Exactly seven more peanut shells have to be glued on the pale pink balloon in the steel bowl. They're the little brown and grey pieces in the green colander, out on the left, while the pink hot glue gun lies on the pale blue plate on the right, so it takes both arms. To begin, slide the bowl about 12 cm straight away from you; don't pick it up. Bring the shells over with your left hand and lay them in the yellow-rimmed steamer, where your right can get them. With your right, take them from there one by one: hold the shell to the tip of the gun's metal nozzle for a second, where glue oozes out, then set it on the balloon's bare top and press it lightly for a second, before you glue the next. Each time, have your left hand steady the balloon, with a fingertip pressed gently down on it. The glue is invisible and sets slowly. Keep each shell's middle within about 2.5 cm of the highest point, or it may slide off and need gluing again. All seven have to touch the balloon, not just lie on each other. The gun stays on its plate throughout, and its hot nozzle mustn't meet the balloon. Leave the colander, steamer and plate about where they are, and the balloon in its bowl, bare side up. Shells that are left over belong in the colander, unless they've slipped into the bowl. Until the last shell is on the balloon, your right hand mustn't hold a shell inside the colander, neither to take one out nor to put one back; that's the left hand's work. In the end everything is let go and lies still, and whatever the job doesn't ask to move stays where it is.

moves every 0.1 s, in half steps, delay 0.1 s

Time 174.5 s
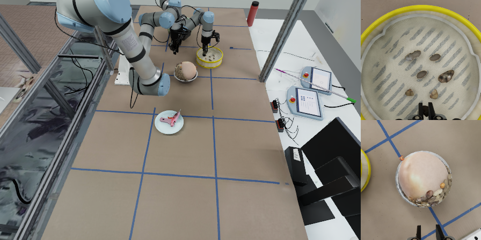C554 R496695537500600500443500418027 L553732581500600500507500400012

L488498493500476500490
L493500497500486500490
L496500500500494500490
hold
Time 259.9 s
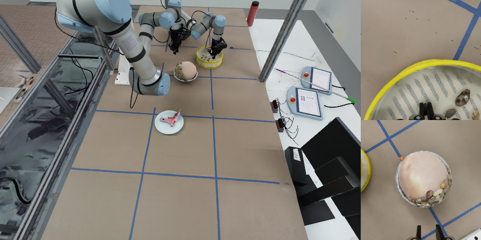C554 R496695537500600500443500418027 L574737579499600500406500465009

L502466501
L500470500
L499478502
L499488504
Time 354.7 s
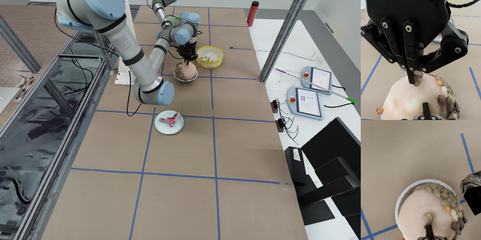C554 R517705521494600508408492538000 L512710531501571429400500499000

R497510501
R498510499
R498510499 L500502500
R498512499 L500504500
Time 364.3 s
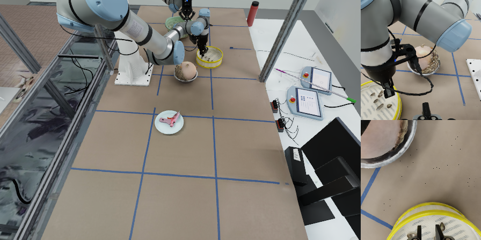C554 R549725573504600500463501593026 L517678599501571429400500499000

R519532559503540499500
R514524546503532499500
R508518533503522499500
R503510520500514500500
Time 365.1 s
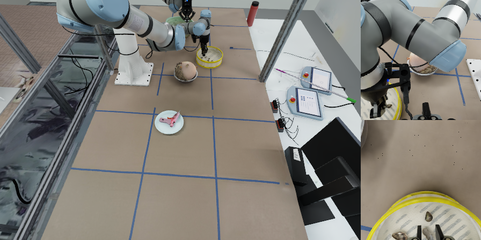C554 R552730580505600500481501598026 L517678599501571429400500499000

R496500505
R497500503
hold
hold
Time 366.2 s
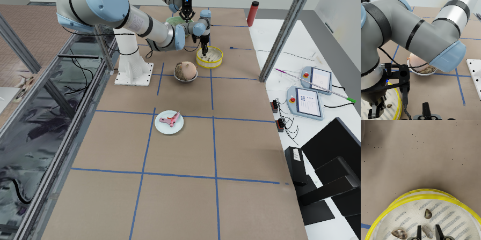C554 R558730578511599501484500599026 L517678599501571429400500499000

R607498433503514477500
R564500459501508486500
R536500476501506492500
R519500484
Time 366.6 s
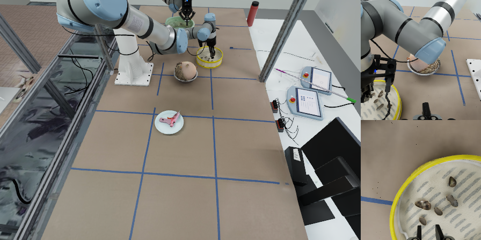C554 R570730571519598502489500599026 L517678599501571429400500499000

R511500489
R507502492
R504502495
hold
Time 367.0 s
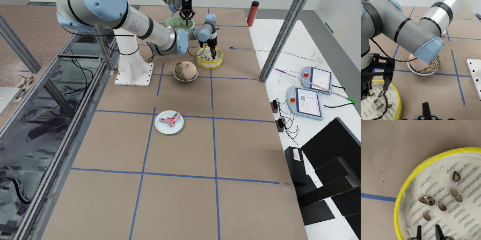C554 R572730570521598502490500600026 L517678599501571429400500499000

hold
hold
hold
hold
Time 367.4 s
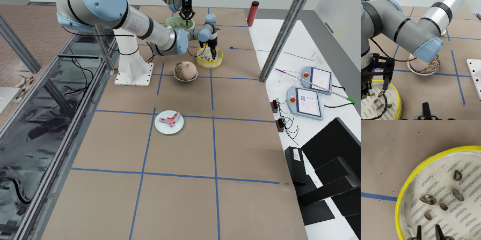C554 R572730569521598502491500600026 L517678599501571429400500499000

R497498503
R499498504
R499496504
R499496504
R499496504
R499496504
R499498504
hold
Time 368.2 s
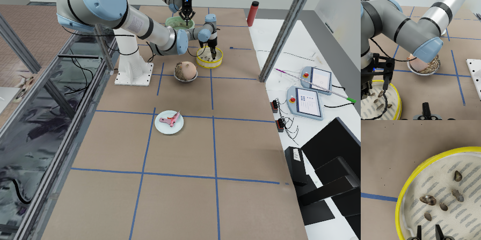C554 R572730569521598502491500600026 L517678599501571429400500499000

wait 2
R499504502499488502500
R499506502499476502500
R497508501499460502500
R497510501499450502500
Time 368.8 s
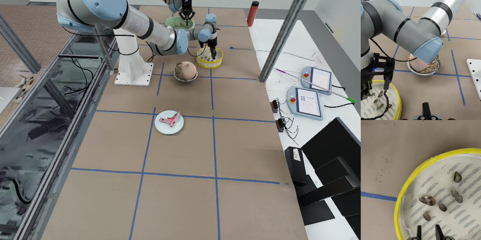C554 R571730570520598503485500599026 L517678599501571429400500499000

R501512498499444502500
R502514494499440502500
R502514494499438502500
R503516493499436502500
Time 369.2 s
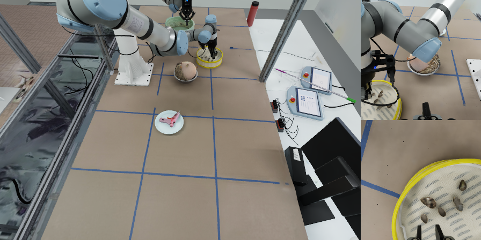C554 R571730571519598507465500593026 L517678599501571429400500499000

R503516493497440501500
R503516493497444501500
R504516491497460501500
R503514493500472500500
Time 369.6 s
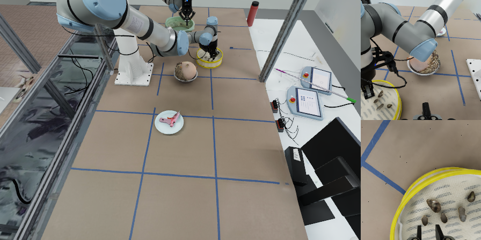C554 R570733571515598511440500580026 L517678599501571429400500499000

R504510495500484500500
R506508496500492500500
R506508496
R506508496
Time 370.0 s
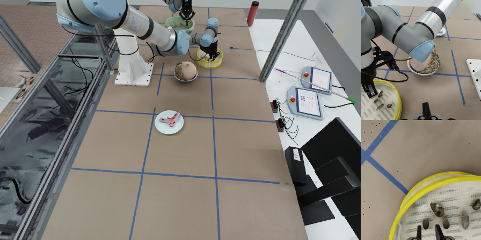C554 R570734571514598512435500576026 L517678599501571429400500499000

R506506496
R506506496
R504506495
R503506497
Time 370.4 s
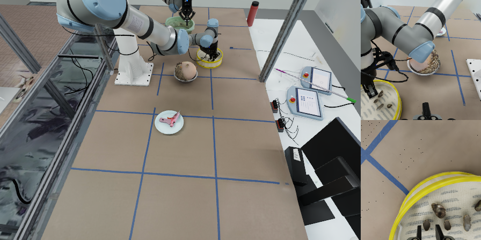C554 R570735571514598512435500576026 L517678599501571429400500499000

R503506497
R503506497
R503506499
R503508499
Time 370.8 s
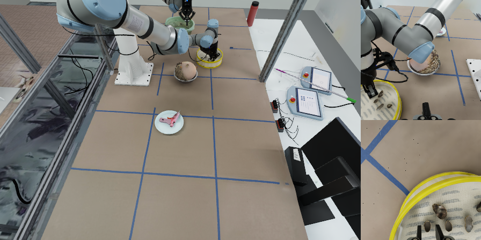C554 R571736570514598512435500576026 L517678599501571429400500499000

R503506499
R501506498
R501506498
R501506498
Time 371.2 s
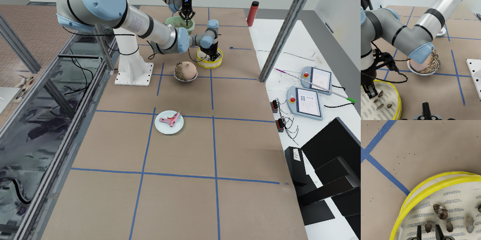C554 R571736570514598512435500576026 L517678599501571429400500499000

R501504498
hold
hold
hold
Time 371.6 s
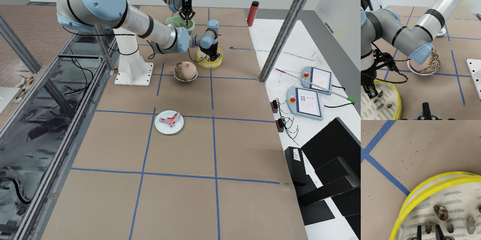C554 R571737570514598512435500576026 L517678599501571429400500499000

hold
R500502500
hold
hold
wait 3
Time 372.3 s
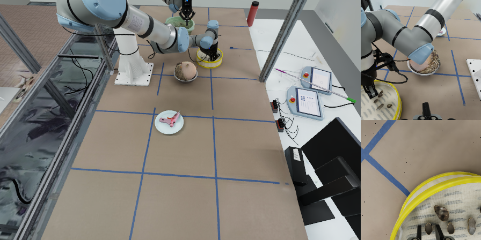C554 R571737570514598512435500576026 L517678599501571429400500499000

R500500500500500500473
R500500500500500500473
R500500500500500500473
hold
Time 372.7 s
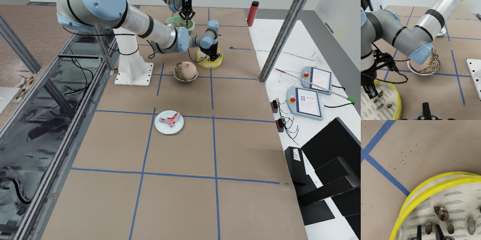C554 R571737570514598512435500576019 L517678599501571429400500499000

R500500500500500500488
R500500500500500500490
R500500500500500500490
R500500500500500500490
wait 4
R500474500
R500446500
R491414484499494502490
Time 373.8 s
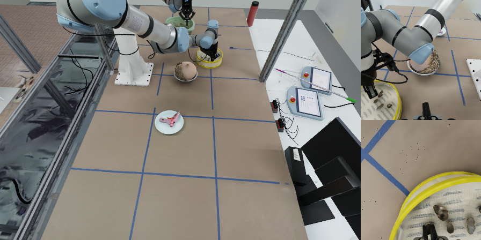C554 R571736571514598512435500576010 L517678599501571429400500499000

R486394460496488505490
R474386429491478507490
R460388406487468510490
R450394387482460512490
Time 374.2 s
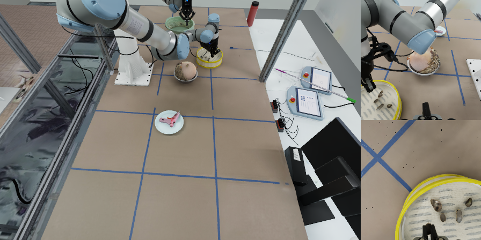C554 R569725568512599512431500572010 L517678599501571429400500499000

R442398376481454514490
R440402370481452514490
R438404370481452514490
R453428397485464511490
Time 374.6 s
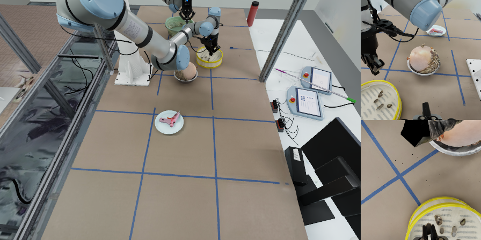C554 R561711553505600505418501557010 L517678599501571429400500499000

R469452427491476507490
R484472455494486504490
R493486474497494503490
R498494484
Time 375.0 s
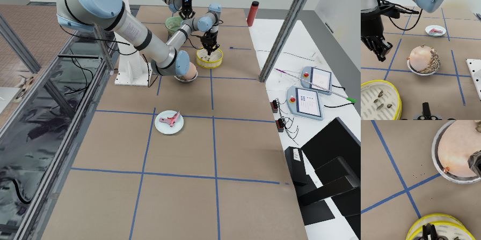C554 R557705546501600502412500548010 L517678599501571429400500499000

R500498489
R501500492
R502502494
hold
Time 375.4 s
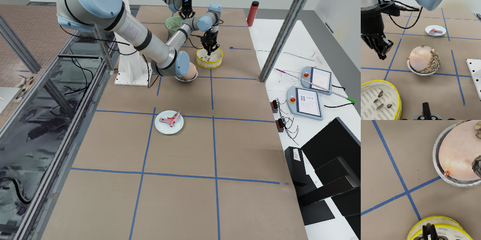C554 R557704544501600501412500547010 L517678599501571429400500499000

hold
hold
hold
hold
hold
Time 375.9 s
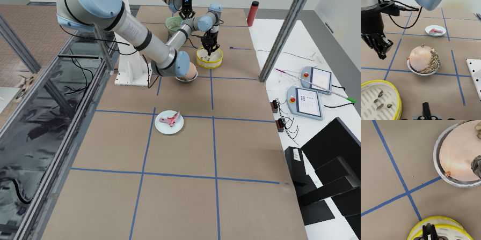C554 R557705544501600501412500548010 L517678599501571429400500499000

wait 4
R496506494
R491524468
R480554427
R463586377500498500490
R444614327
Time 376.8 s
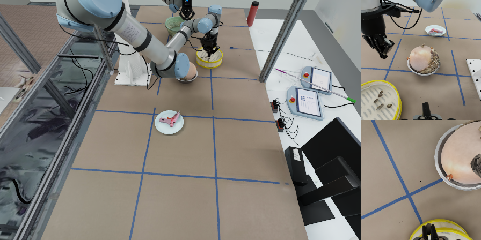C554 R557707540501600501412500548010 L517678599501571429400500499000

R422630279
R433604318
R414602291500496500490
R393594267
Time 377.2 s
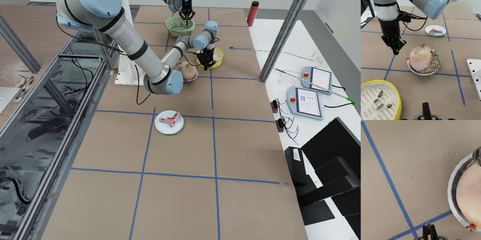C554 R549723516501600501412500547010 L517678599501571429400500499000

R410570311
R391562284
R372546270499496502490
R395532316
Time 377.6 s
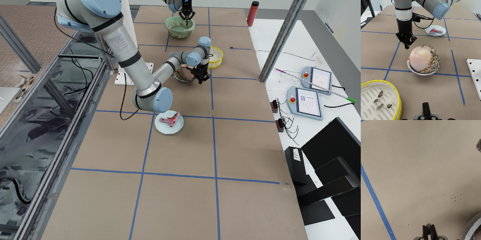C554 R539731493501600501411500546010 L517678599501571429400500499000

R378518300
R369502301
R360488300
R362476311
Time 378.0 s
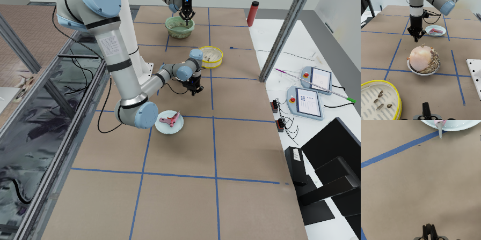C554 R522734465500600500411500545010 L517678599501571429400500499000

R378470341
R407470383
R439478426
R463486459
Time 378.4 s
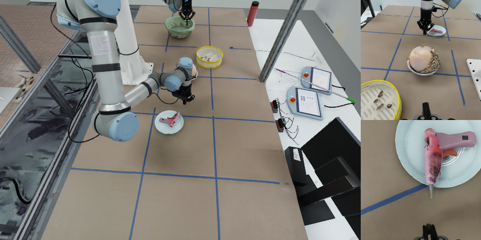C554 R509731447500600500411500545010 L517678599501571429400500499000

R480492479
R490496492
R495498496
R496498499
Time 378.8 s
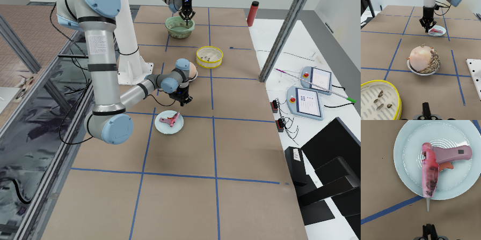C554 R507730445500600500411500545010 L517678599501571429400500499000

hold
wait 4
L506514474
L519550404
L528598302
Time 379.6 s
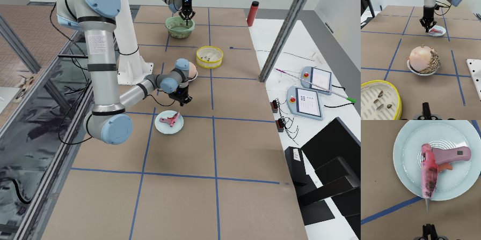C554 R506730445500600500411500545010 L517678598501571429400500499000

L524592316
L510620233
L500592291
L474606231
